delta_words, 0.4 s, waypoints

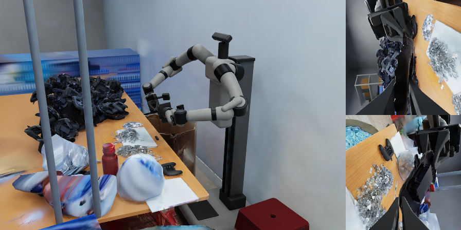R -101 632 1821, 25 28 -93, -22 -92 -33, 3. L -76 603 1712, -47 21 86, 16 97 -16, 15. Camera 832, 0 34 94, 100 0 0

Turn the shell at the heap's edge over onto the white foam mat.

R tipaway 0 open 12 L up 1 tipaway 0 close 6
